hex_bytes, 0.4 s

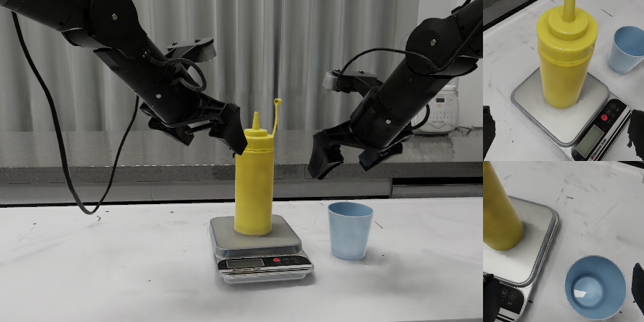R 155 130 571, -32 75 58, 88 0 48, 98. L -44 87 542, 48 67 56, 75 1 -66, 98. Camera 291, 0 21 98, 100 0 0

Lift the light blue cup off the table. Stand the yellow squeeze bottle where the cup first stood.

7338C381378878088C0008748038377FF8287F9000
